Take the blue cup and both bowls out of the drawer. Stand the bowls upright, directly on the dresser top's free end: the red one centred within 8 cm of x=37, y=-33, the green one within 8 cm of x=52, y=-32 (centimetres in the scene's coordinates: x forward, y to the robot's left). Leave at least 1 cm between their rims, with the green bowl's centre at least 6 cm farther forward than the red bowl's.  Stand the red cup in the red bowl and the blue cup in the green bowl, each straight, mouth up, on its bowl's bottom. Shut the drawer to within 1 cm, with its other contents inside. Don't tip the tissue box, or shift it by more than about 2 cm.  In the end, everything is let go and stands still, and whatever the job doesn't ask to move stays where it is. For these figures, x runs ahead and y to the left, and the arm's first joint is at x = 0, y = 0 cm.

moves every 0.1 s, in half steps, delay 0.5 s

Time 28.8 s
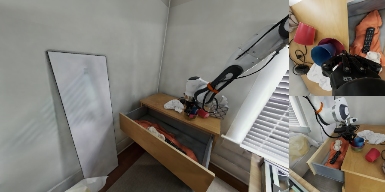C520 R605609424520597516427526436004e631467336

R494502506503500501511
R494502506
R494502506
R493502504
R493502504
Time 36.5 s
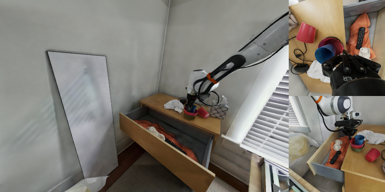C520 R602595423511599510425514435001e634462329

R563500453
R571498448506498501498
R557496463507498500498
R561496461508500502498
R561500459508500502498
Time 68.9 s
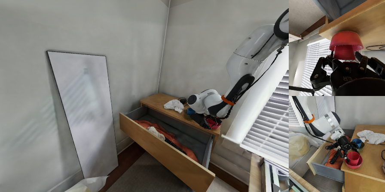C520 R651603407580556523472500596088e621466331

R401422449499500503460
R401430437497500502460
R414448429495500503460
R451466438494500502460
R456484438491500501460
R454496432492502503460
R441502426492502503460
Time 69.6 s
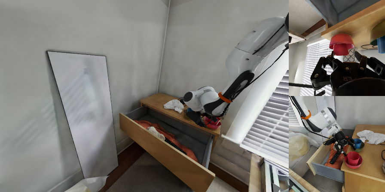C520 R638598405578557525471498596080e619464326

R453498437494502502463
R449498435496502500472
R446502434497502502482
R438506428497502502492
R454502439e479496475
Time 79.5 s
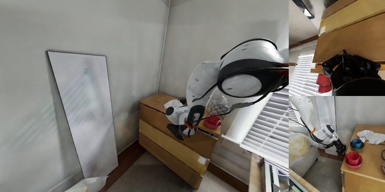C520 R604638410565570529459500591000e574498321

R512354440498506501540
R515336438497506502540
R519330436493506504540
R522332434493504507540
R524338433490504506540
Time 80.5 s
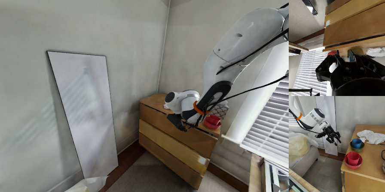C520 R598602398567567532459497591052e587471304

R512500474493500500500
R509498477
R507496481
R507496481
R507496481
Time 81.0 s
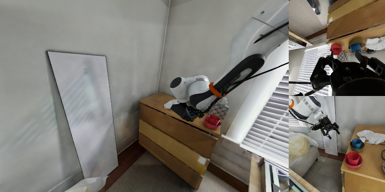C520 R599585393565570530460498592088e605458301

R507496481
R507496481
R505496482
R503496486
R502496492
R502496496
R502498499
hold
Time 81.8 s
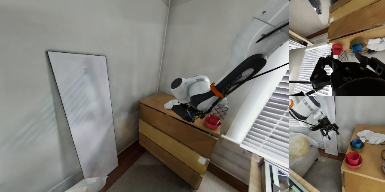C520 R600586391566569529461499592088e606458301

hold
hold
R499500503
R500500504
R500500504
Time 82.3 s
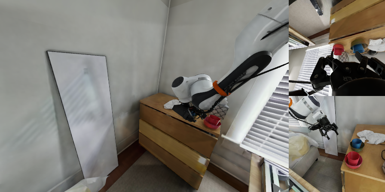C520 R601585390565571527461501592088e609456301

R500500504
R500500504
R500500504
R500500504
R500500504
R500502504
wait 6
R498500504
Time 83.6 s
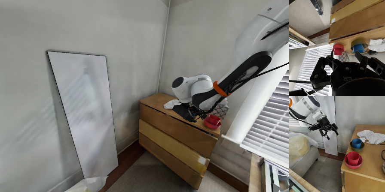C520 R601585389566570527461501592088e609456300

done
